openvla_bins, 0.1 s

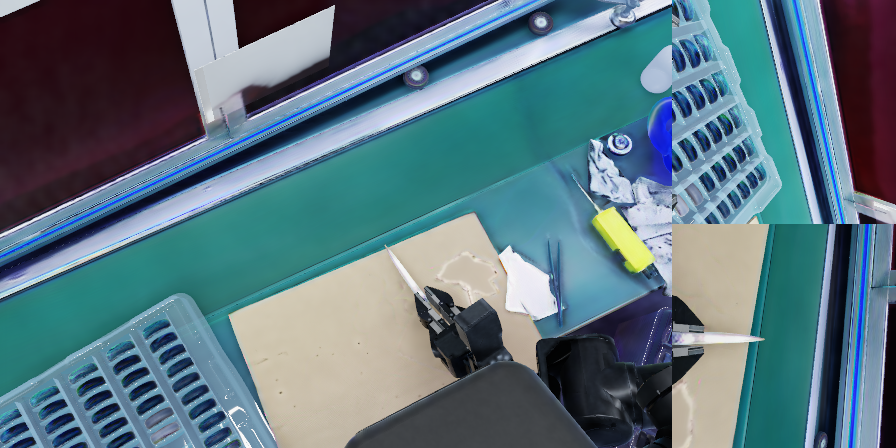R 136 115 1027, -47 -53 70, 84 -53 16, 11. L -375 326 835, -4 -61 79, 100 -6 0, 107. Camera 1068, 0 -28 -96

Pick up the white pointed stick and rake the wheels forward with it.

130 133 132 128 129 128 0 128 128 128 128 128 128 255
